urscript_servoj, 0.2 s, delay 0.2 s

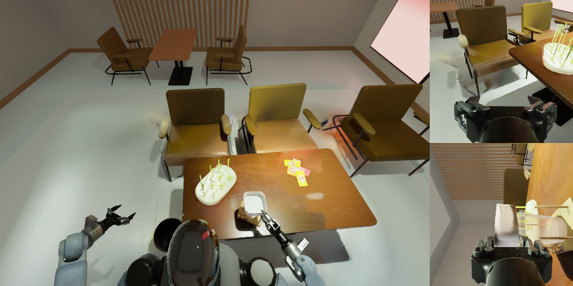R joints -154 42 78 126 131 -25 -42, 291 -291 168, 82 57 0, 0 0 -100, 52. L joints 129 -51 -110 -123 -50 36 52, 300 452 165, 75 -30 -60, -38 -92 -1, 103. Camera -56 -68 1175, 64 4 -76, 3 -100 -2
servoj([-2.6800, 0.7401, 1.3584, 2.2045, 2.2779, -0.4373, -0.7336]) # right
rq_move(127) # right
servoj([2.2460, -0.8958, -1.9237, -2.1412, -0.8742, 0.6275, 0.9014]) # left
rq_move(0) # left

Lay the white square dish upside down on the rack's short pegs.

servoj([-2.7151, 0.7259, 1.5753, 2.2711, 2.4873, -0.4828, -0.5780]) # right
rq_move(229) # right
